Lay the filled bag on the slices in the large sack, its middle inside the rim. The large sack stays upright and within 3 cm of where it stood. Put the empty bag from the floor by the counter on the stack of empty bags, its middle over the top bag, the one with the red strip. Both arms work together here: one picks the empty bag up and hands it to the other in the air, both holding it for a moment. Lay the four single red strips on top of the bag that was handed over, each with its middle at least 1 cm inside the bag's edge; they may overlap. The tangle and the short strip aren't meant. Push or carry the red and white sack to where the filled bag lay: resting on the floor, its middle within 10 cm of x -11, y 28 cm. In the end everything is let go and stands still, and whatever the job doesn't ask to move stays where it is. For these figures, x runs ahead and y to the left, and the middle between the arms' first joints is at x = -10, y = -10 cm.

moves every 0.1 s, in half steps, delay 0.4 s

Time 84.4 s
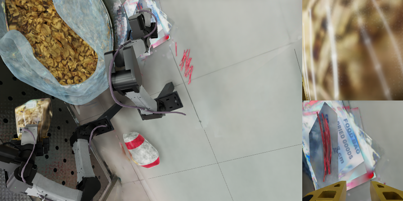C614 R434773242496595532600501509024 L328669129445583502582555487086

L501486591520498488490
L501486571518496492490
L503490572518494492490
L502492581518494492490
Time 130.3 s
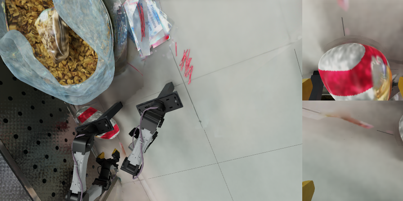C614 R407797063445558439426500567094 L363790039483591537409500459095

L500504500
L500504500
L500504500
hold
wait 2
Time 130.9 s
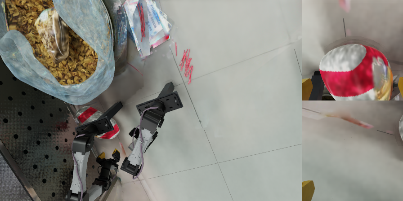C614 R407797063445558439426500567094 L363790039484592536409500459095

hold
hold
hold
hold
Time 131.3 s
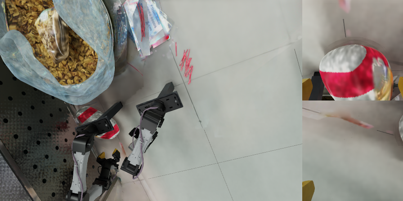C614 R407797063445558439426500567094 L363791039484592537409500459095

hold
hold
hold
hold
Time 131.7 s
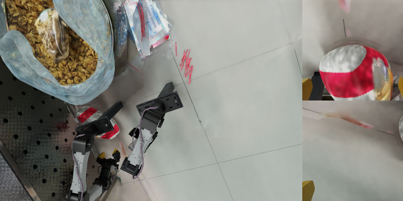C614 R407797063445558439426500567094 L363791039484592537409500459095

hold
hold
hold
hold
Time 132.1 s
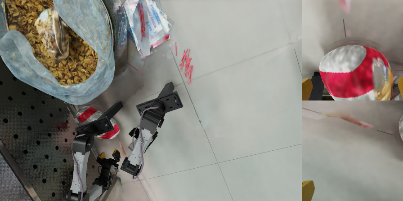C614 R407797063445558439426500567094 L363791039484592537409500459095

done
